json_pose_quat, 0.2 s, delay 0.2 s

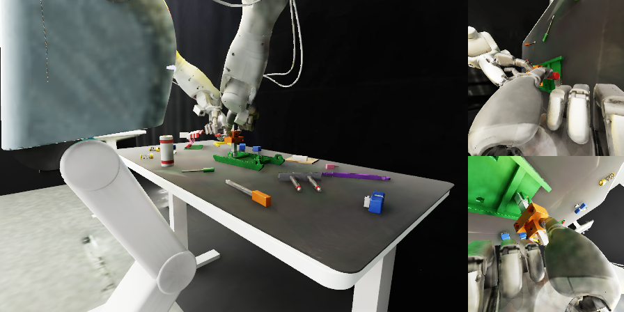R 464 37 104, -2 49 -87, -100 -5 -1, 25, tips -36 -79 201, -33 -110 201, -18 -75 101, 2 -78 93, 20 -85 82. L 457 132 92, -71 -56 -43, 50 3 -87, 11, tips -41 90 191, -42 110 193, -21 77 100, 0 79 94, 18 86 83. Camera -139 -683 200, 63 75 -19, 77 -64 0
{"right": {"position": [0.464, 0.037, 0.104], "rotation": [0.176, -0.703, 0.665, 0.180], "gripper": 0.025, "thumb": [-0.036, -0.079, 0.201], "index": [-0.033, -0.110, 0.201], "middle": [-0.018, -0.075, 0.101], "ring": [0.002, -0.078, 0.093], "little": [0.020, -0.085, 0.082]}, "left": {"position": [0.457, 0.132, 0.092], "rotation": [0.159, -0.474, -0.699, 0.511], "gripper": 0.011, "thumb": [-0.041, 0.090, 0.191], "index": [-0.042, 0.110, 0.193], "middle": [-0.021, 0.077, 0.100], "ring": [0.000, 0.079, 0.094], "little": [0.018, 0.086, 0.083]}}

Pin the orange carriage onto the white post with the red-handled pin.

{"right": {"position": [0.464, 0.037, 0.097], "rotation": [0.177, -0.704, 0.664, 0.180], "gripper": 0.000, "ring": [0.002, -0.078, 0.094]}, "left": {"position": [0.457, 0.133, 0.092], "rotation": [0.160, -0.474, -0.699, 0.511], "gripper": 0.000}}
